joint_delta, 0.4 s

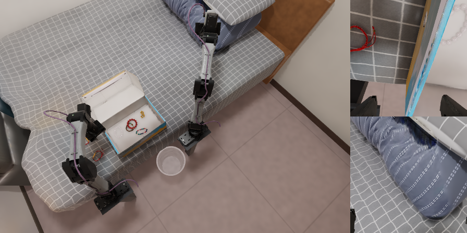R joints -45 112 130 -46 -3 -5, 393 -691 600, 66 -58 -48, -64 -77 5, 90. L joints -24 103 95 -85 4 -34, 285 171 383, -7 -5 -100, 18 -98 3, 49. Camera -243 28 1460, 31 -23 -92, -60 -80 0

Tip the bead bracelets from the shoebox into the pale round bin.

R392632640665525539500 L450497436569476555501
